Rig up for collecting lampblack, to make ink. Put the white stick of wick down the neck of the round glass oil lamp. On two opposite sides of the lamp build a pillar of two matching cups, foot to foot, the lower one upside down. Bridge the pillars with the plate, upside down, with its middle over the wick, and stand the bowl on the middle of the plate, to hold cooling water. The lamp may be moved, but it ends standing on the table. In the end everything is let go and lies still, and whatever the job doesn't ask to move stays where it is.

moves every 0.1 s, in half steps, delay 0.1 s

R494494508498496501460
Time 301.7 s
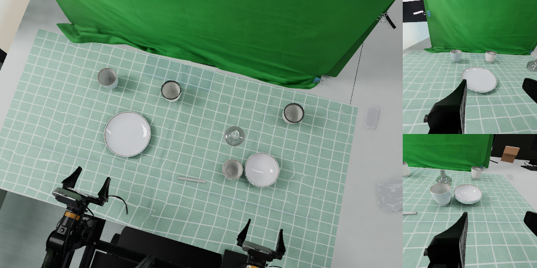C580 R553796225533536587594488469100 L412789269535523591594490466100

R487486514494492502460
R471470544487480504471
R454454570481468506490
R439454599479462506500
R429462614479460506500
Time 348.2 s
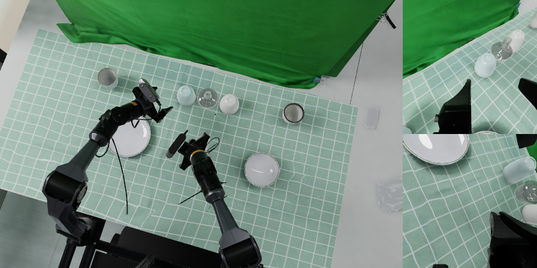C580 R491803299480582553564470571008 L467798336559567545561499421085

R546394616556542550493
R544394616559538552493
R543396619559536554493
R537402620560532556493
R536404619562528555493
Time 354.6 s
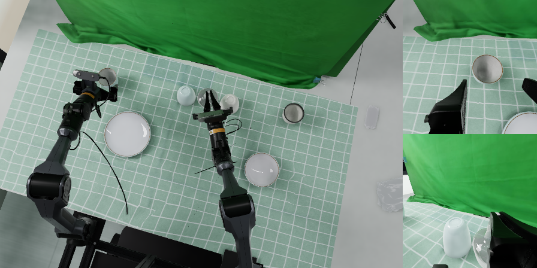C580 R508801343484500599599499516008 L411804351512576564598500481099

L495504506
L495502506
L497498505
L499496504
L501496502
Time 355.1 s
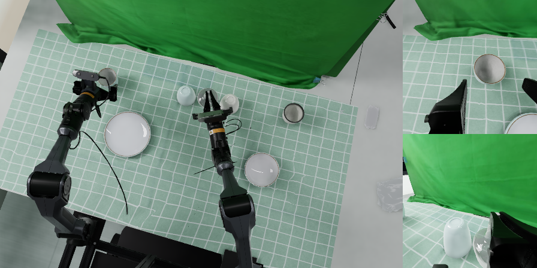C580 R508801342483500599599500517008 L410805352512576564598500482099

hold
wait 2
L506516513
L510530526
L513544538
L514550542
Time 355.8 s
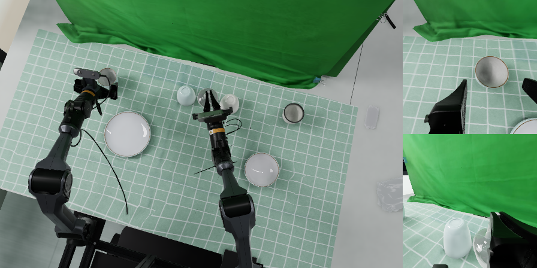C580 R508801343483500599599500517008 L410807355511576564598500482099

L515542537
L513534532
L511522524
L511516518
L509508510
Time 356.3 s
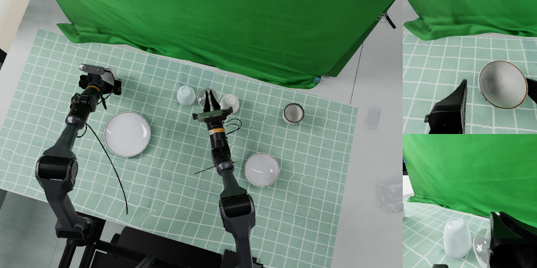C580 R508801343483500599599500517008 L411816361511576564598501482099

L509502504
L509500502
L508498500
L508498500
L506500500
L506500500
hold
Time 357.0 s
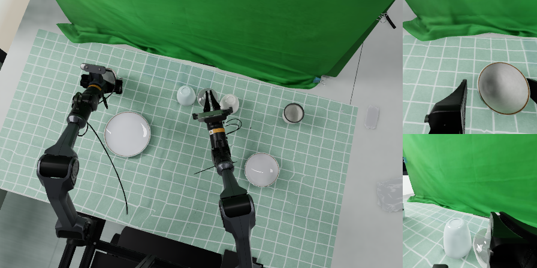C580 R508801343483500599599500517008 L412817362511576564598500482099

hold
hold
hold
hold
R500500500500500500540 L500500500500502500460
R502502499500500500540 L500500500500500500460
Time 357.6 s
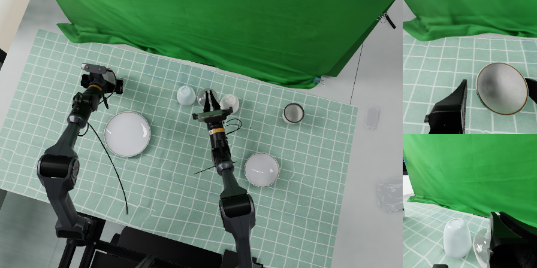C580 R508801343483500599599500517013 L412817363511576564598500482091

R504498493500500500540 L498500501500500500460
R506494486500502500540 L500500500500500500460
R527486469496504499540 L500500500500500500460
R547478453491506498531 L498500501500500500460
R587468450480514497515 L498492501
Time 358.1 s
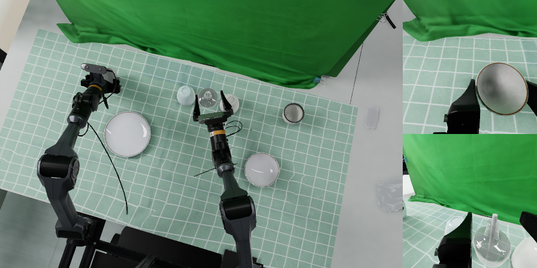C580 R508800341484501599599500516085 L412817363512576564598500482072

R628462455470522498500 L500482500
R656472455462526498500 L513460496500502500490
R663484451456528500500 L529434492500506500490
R660506448452528501500 L573424479498516501490
R657524446450530500500 L613422467496524499490
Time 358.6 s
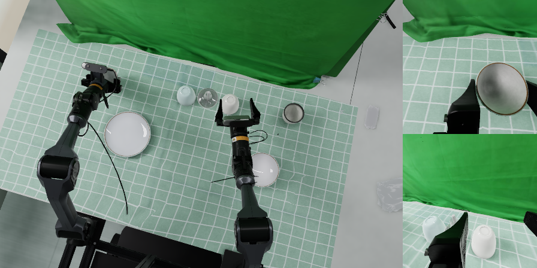C580 R531791331497518598600501503099 L414815362512577563598500481072

R656546449449530502500 L640434453494530500490
R657558452449530504500 L647444445492532500490
R653560454450532506500 L646446449494530502490
R651558454452532508500 L642444459496530501490
R625554456460528507500 L643436469502528499490
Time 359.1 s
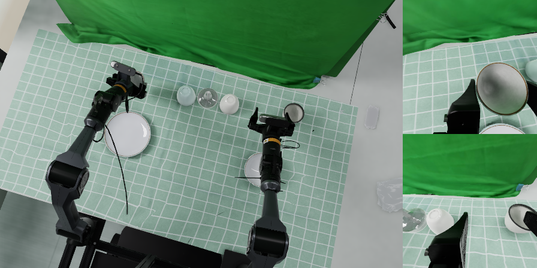C580 R566797322517551584598501479099 L444803354525580554591499459072

R602554456464522506500 L641438476504528499490
R565542467474514505500 L639442478506526498490
R541530476482508503500 L638444479506524498490
R521520486490504501500 L622454477505522496490
R512516490494504502500 L605464474505518496490
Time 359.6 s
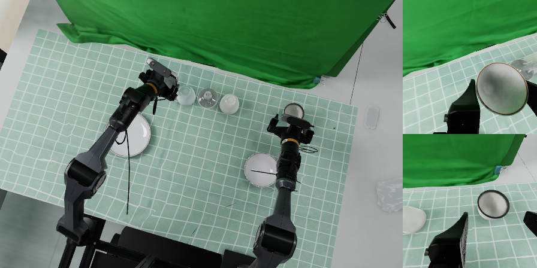C580 R581803316525565571594500467099 L475792350538577551581500441072

R510514493 L565490481503512497490
R508514493 L537512489504506499490
R508514493 L515516496
R508512493 L502510501
R508510493
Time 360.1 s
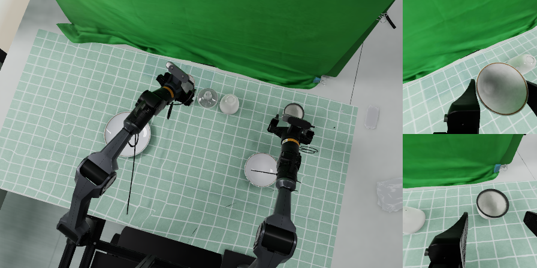C580 R582804315525566571594500466099 L487793347542576549576500435072

R507506494 L497494503
R503502497 L497488503
L497486503
L497488503
L499488502
L498488501
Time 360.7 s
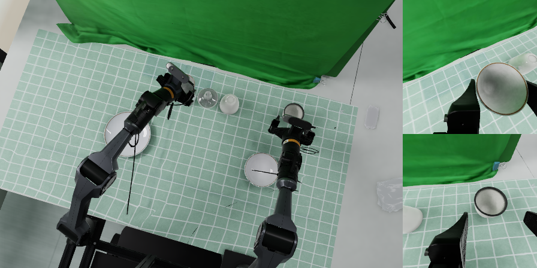C580 R583805315526567570594500466099 L487794347542576549576500435072

L498488501
L498490501
L500492500
L500496500
hold
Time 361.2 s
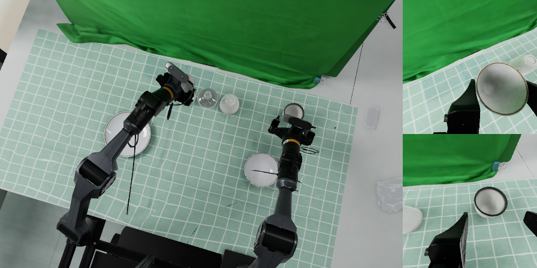C580 R583805315526567570594500466099 L487793347542575550576500435072

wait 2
R504514515 L500510500
R511526530 L500522500499500502490
R514532540 L501524502
R513532538 L501522502
R511524532 L501522502
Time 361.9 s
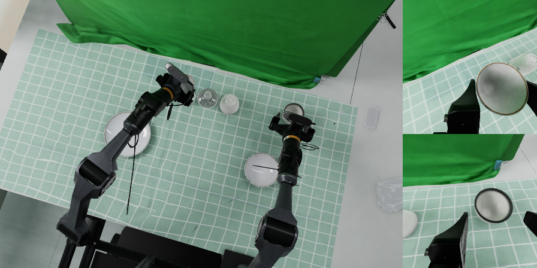C580 R584809319525568569594500466099 L487794347542575551576501435072

R507516525 L500522500
R506512519 L500522500
R505510517 L500522500
R504510515 L500520500
R504510515 L501518502
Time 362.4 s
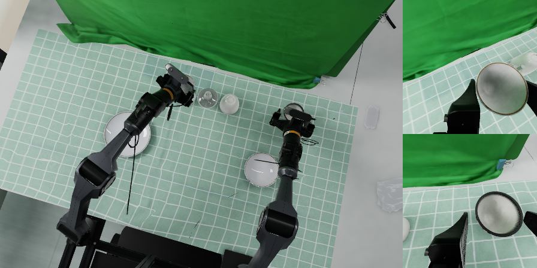C580 R586814323526567569594500466099 L487796347542575551576501435072

R504510513 L501516502
R504508513 L501514502
R503506512 L500514500
R502502508 L500514500
R499500504 L502514499
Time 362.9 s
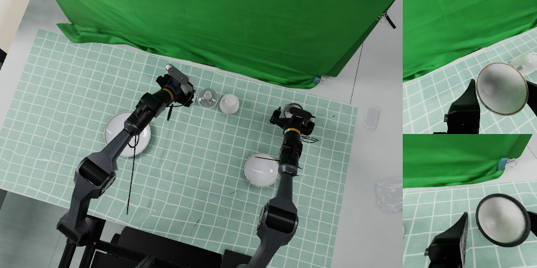C580 R587816326526568569594500466099 L487796347542575551576501435072

L500512500
L500508500
L500504500
hold
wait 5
R500500500500498500460 L500502500501500502528
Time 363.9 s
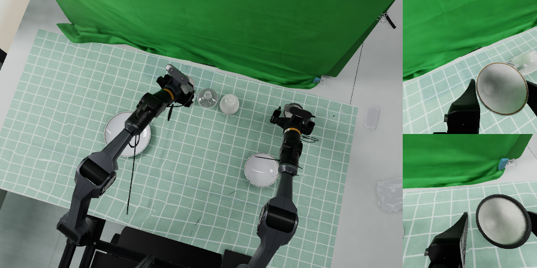C580 R587816326526567569594500466099 L487798347542576550576501435072

R500500500500500500460 L500502500500500500528
R500500500500500500460 L498500501500500500522
R500500500500500500460
R500500500500500500460 L494496493
R500500500500500500460 L491490490
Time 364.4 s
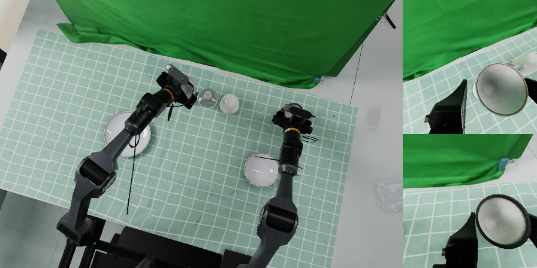C580 R587816326525567569594500466075 L487797347542575551576501435099

R500492500 L479468477
R500482500 L470444467
R487458506502498499490 L451454433508514512500
R472434512502494499490 L436476402514528527500
R432416530504486499490 L429514385517540539500
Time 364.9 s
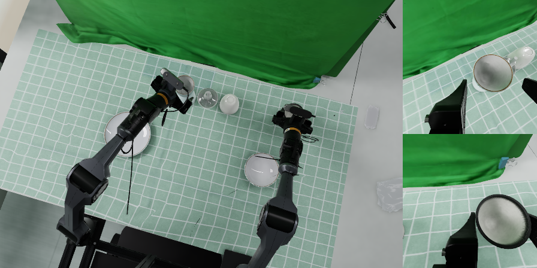C580 R587816326525569568594500466075 L483792342541576550575503434099

R395398549508480498490 L431536383521546544500
R366396555510474497490 L431548385523550543500
R354402551508474498490 L428552388524552541500
R353410540506474500490 L417548399526550538500
R356416533506474500490 L406546406525550536500
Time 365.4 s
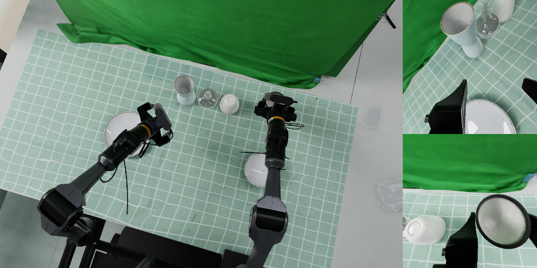C580 R565803334515570570598499480075 L464801315533581548543532416099

R357420523506476500490 L396540415526546534500
R357422516506476500490 L390538422530544533500
R372434510506478500490 L380534431532540532500
R389442505508482500490 L375530434536538531500
R426468503508488500490 L377526436537536533500
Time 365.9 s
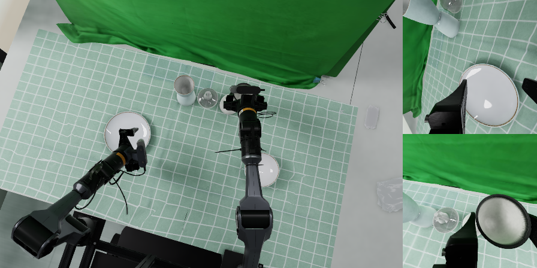C580 R535794339502570572600500498075 L441809296530580553505554416099

R459488503506494500490 L382526432539532533500
R485490504508498500490 L409524439533526528500
R497492505508498500490 L433522447528522525500
R497488505508498498490 L459514466518514518500
R497482505508498498490 L475508478511506509500
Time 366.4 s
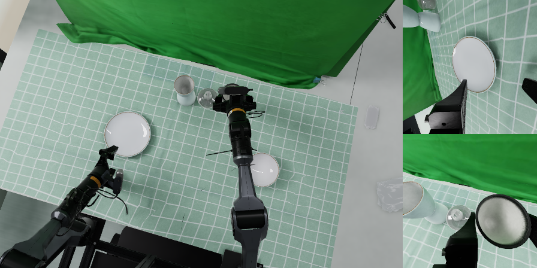C580 R528795338499570572600500502075 L422814284528573563477568431099

R497478505508500500490 L487504489
R497478505508500500490 L494502495
R497478505508498498490 L495502497
R497478505508498500490 L497502497
R497480505506498500490 L497502497
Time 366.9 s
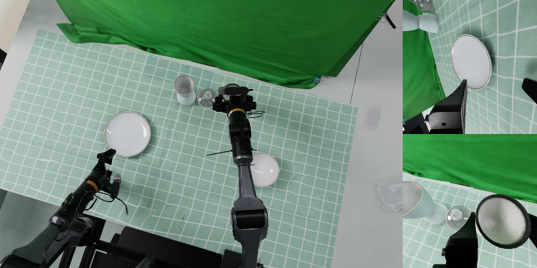C580 R528795339499569572600500502075 L419815282527571565472571435099

R499482502 L497502497
R498486501 L497502497
R498488501
R498492501
hold
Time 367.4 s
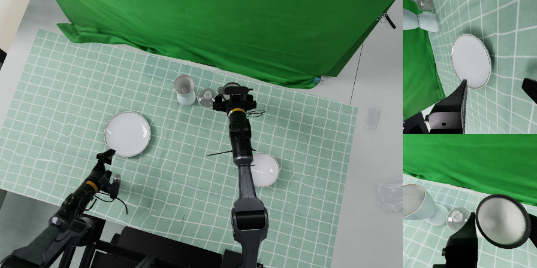C580 R528793339499568574600500502075 L419815282527570566473571435099

hold
hold
R501510502 L498502501500500500460
R502522501 L498502501498500501460
R502526501498500499490 L500502500500500500460
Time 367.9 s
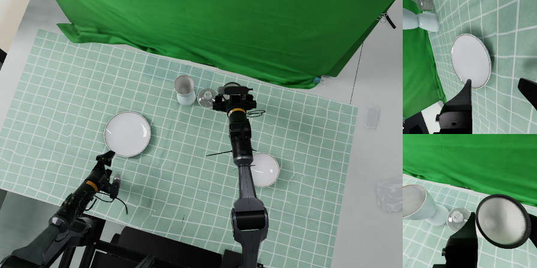C580 R528793339498567574600500503075 L419815281527570566473571435074

R504532499 L500500500500500500460
R504532499 L509518516500500500469
R502532499 L515534531500500500486
R504530499 L517536539
R503528497 L513520532
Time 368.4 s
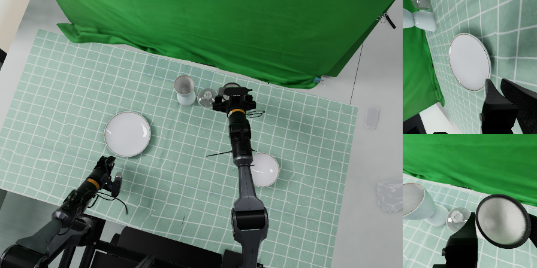C580 R528794339498567574600500503075 L419818283527571565473570434020

R503524497 L515512531
R504522499 L515512531
R502520499 L515512531
R502520499 L514508527
R502516499 L513504523
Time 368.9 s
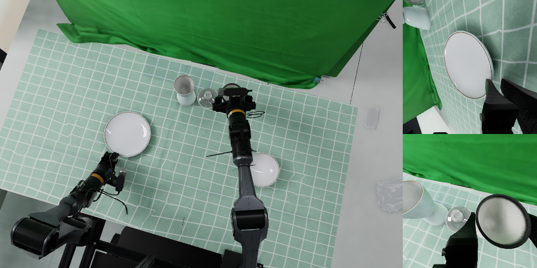C580 R528796339498567574600500503075 L421824288526572564473569433020

R502512499 L512504521
R502506499 L512506521
L511506522
L510504520
L509500516
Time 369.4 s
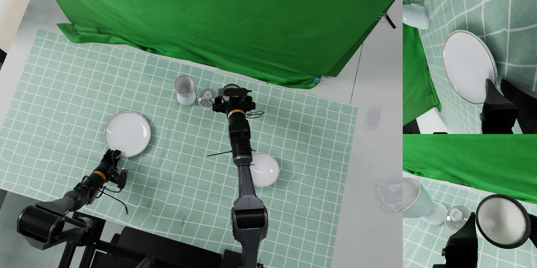C580 R528797339498568573600499503075 L422827290526572564473569433020

L508498514
L505498511
L505498509
L504498507
L504498507
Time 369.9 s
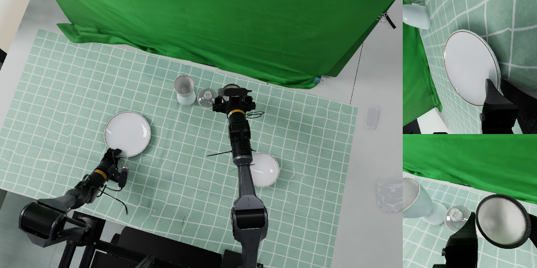C580 R528797339499568573600499503075 L423827291526571565473570434020

L504498505
L503498503
L503498503
hold
hold
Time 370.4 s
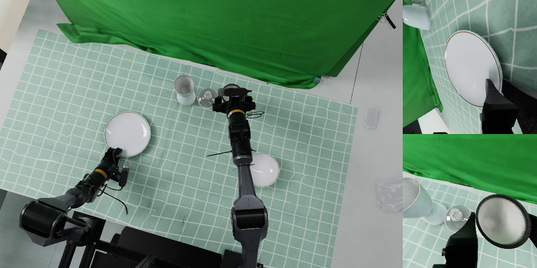C580 R528797339499568573600499503075 L423827292526571565473571435020

hold
hold
R500502500500500500526 L500502500500500500480
R498500501500500500526 L500504500500500500480
R498500501500500500521 L500506500500500500488
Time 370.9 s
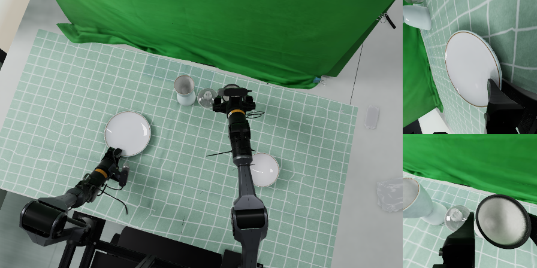C580 R528797339499568573600499503088 L423827292527571566473571435013

L499508498498500501488
R496494495 L499508496498500501488
R497488490 L498508494
R497468468 L496498495500500500490
R497450447 L496490495503500497490
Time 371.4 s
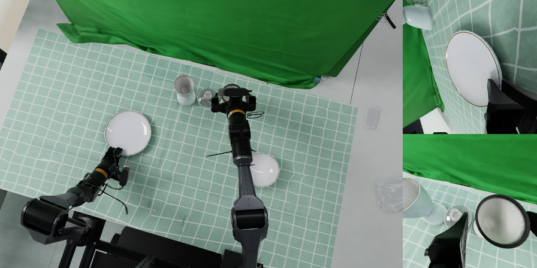C580 R528797339499568574600499502099 L423827293527569567473572436013

R484446409504510520500 L496454493518500491490
R470452382507520538500 L495418491535500484490
R457474367510530555500 L533392499542506473490
R450490364511534568500 L572374512546516466490
R441494369513532573500 L618374526540524459490
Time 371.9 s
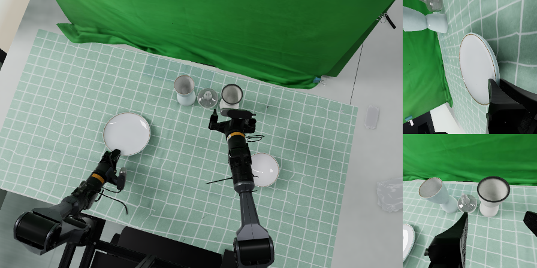C580 R524788317495565576598518491099 L425818291533559574476581446010

R434492373514530577500 L642378532533528457490
R422480381515524581500 L657390525523530458490
R418472388516520583500 L658404515516530460490
R416466395514512583500 L642418503510526464490
R417464399512506584500 L626424495508522469490
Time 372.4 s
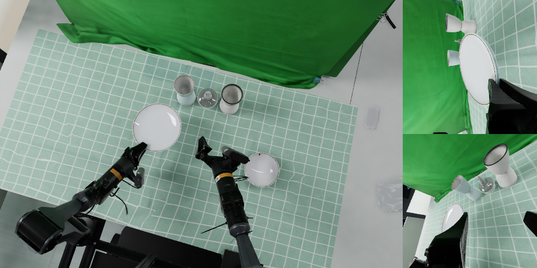C580 R509785291479550584571567478099 L454802294559539570486591462010

R426478438509500566500 L596434493507516473490
R439492476506500548500 L574440495507512475490
R463500502502500529500 L548452499505508482490
R482510511500502515500 L532456501506504484490
R494514508 L520458505506502486490
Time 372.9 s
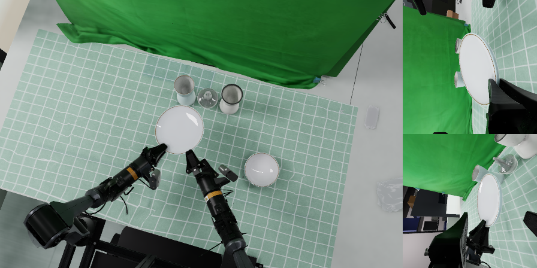C580 R496781282464533587540590482099 L470797292570533563491592462010

R497512503 L514462504507500488490
R499508502 L510464505507500488490
R499508502 L509464508507500488490
R498508501 L509464508507500488490
R500508500 L509462508509500489490
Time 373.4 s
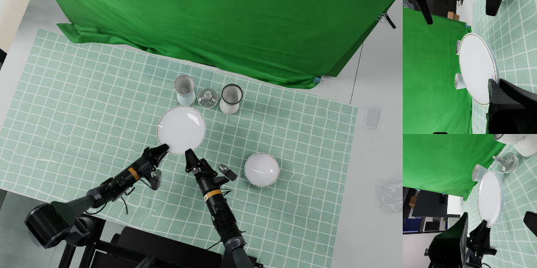C580 R496782282464533587539590482099 L471796291571532563492592462010

R500506500 L506464507509500489490
R500504500 L504470505508500491490
L503480503505500494490
L502488501
L500494500
